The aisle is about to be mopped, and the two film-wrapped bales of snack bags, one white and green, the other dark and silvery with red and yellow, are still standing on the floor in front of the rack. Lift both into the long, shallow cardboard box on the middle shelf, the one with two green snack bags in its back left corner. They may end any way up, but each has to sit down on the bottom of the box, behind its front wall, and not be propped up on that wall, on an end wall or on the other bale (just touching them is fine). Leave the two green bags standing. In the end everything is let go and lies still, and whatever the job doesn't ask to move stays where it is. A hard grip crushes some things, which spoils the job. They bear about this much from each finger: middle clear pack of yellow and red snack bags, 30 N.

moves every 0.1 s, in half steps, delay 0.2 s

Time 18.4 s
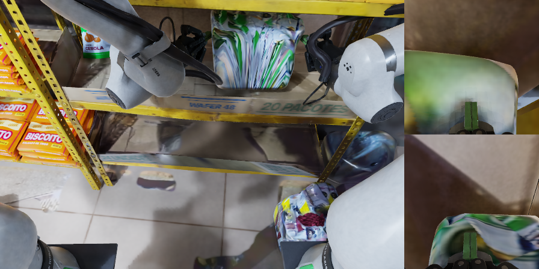C554 R572636432475517595497598482001e571519318 L506637436565503576476406524000e434533332

R471508485 L528502477501508502500
R472504487502494499500 L526502481502508503500e492500503
R471506488501494497500 L523502480502510506500e489500502
R471508485499494496500 L520506480500510507500
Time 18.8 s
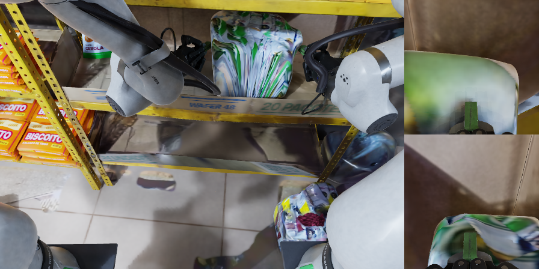C554 R573642429475518595500598481001e571521322 L506643433566506575480405525000e434535334

R470506491499494498500 L519506482499506503500
R475504495499494498500 L515504490498504504500
R480502499498494497500 L508506494500504507500
R484502498497494495500 L503506498499506510500
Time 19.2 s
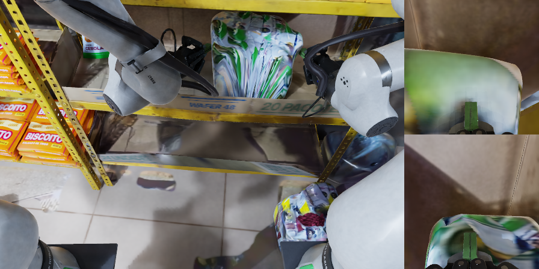C554 R573643427476519595502598481001e571521321 L506644431568508573484404525000e432535334

R490502499497494495500 L498506501498504508500e488498501
R493502497 L497504502499502506500e487498502
R493502497
R493502500
